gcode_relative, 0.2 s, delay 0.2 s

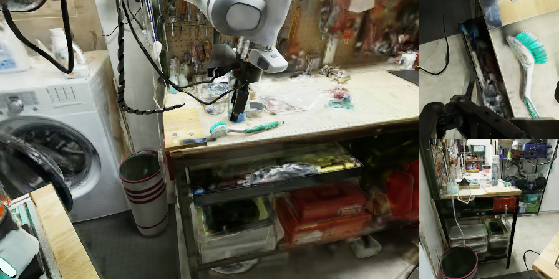R 630 -156 112, -6 25 -97, 73 67 13, 87. Camera 167 -582 428, 54 63 -55, 74 -67 -4

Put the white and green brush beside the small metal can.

M2
